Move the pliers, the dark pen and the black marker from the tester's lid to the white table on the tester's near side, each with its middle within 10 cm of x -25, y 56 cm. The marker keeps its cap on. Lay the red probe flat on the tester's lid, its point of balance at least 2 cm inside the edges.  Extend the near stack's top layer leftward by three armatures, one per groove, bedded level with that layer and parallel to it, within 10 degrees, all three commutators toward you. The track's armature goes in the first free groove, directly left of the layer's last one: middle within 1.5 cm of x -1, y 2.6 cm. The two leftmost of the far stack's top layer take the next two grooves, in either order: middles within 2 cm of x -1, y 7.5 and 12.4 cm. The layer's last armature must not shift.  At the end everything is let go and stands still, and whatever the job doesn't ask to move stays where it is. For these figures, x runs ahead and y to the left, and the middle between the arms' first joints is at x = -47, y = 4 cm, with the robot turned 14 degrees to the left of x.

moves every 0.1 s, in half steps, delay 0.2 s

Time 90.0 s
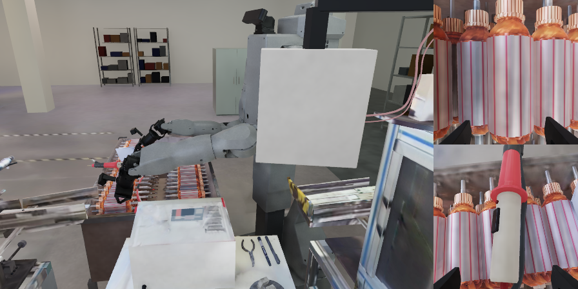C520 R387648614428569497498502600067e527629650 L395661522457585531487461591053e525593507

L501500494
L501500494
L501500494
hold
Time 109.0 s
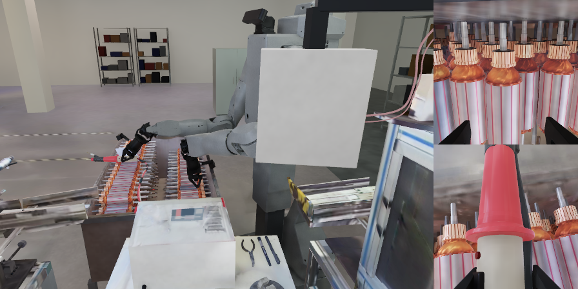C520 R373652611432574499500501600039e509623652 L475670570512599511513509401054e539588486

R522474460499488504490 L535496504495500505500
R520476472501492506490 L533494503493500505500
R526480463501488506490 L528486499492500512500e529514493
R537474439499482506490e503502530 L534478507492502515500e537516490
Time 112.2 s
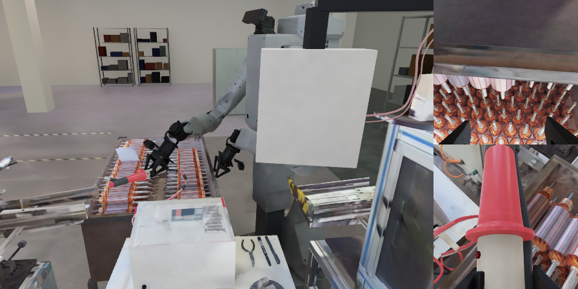C520 R432633515449570449426495567039e494613644 L496657571449586502514510401054e576597476

R533472430500488502490 L506504501
R536480437500488500490e472468464
R540480437500488500490e466462465
R526472439502488502490
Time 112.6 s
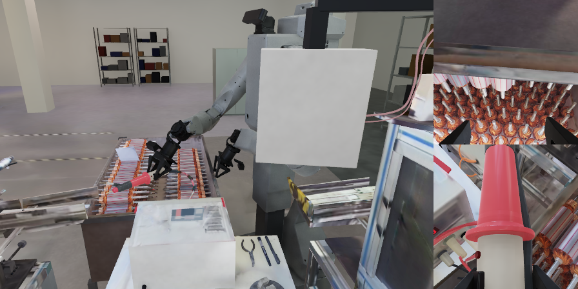C520 R437630504452569447421492561039e490608636 L497657572449586502513510401054e577597476

R517464434501490506490
R534468425500486502490
R548476423500482498490e473454450
R548478425502482498490e467446451
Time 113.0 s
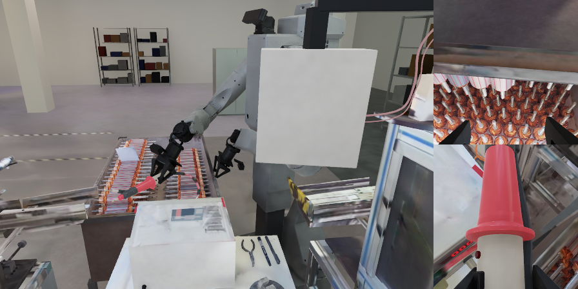C520 R442627493456571445417491555039e486602629 L497658572449586502513510401054e577598476

R533470430502484502490
R521462430501488506490
R532474426500486502490
R546488425502484500490e484444442
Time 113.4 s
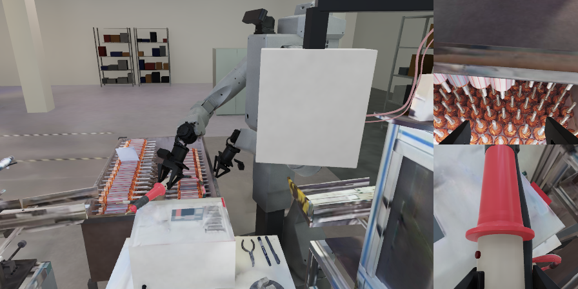C520 R450625480463573442411490545039e482594619 L497657572449586502513510401054e577598476

R549500427502484500490e486440439
R535494429500486500490
R516484440497492505490
R512502462
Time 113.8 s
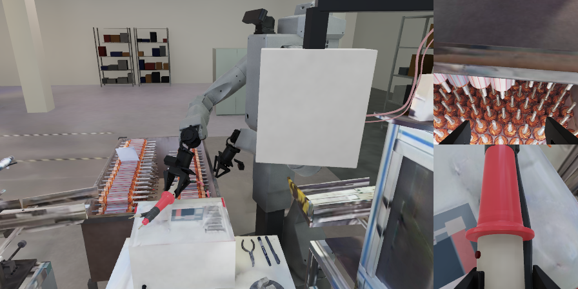C520 R460628468472575441406492534039e481587610 L497657572449586502513510401054e577598476

R511524478e499480480
R512532486e495480485
R502516489
R493496483
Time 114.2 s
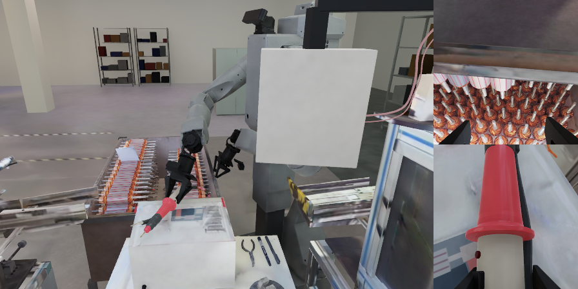C520 R463634464473576441406491532039e482583604 L497657572449586502513510401054e577598476

R501498484
R510506486
R512508488e498486488
R511510490e498486488
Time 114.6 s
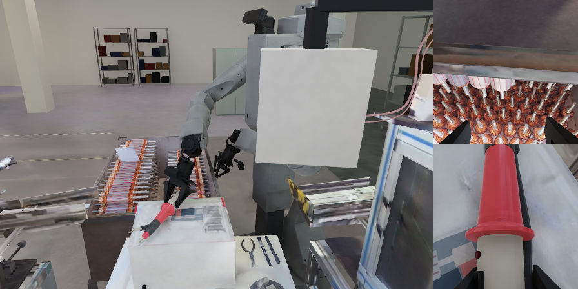C520 R460635462470574440406490534039e482582602 L497657572449586502513510401054e577598476

R504502489
R503500491
R503498495
R506498497
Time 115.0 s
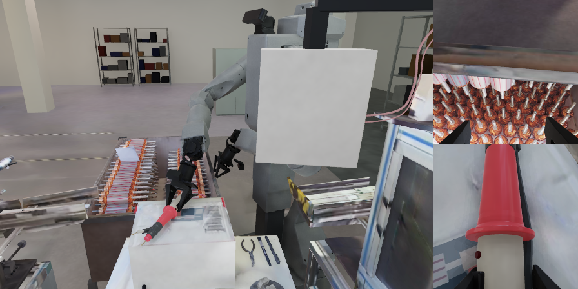C520 R461636461470574439406490534039e482580601 L497657572449586502513510401054e577598476

R506498497
R504498497
R504500497
R504500497
R506498497
R506498497
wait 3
